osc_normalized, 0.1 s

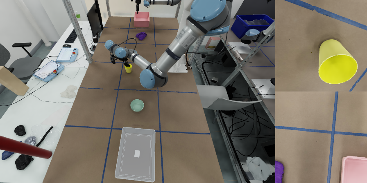R 463 -803 230, 10 6 -99, 8 -100 -5, 87. L 509 166 150, -44 -26 -86, 34 -93 11, 87. Camera 375 1119 1004, 3 -58 -82, -100 -4 0

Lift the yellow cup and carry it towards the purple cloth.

[0.000, 0.000, 0.000, 0.000, 0.000, 0.000, -0.91, -0.001, -0.002, -0.002, 0.000, 0.000, 0.000, -0.91]
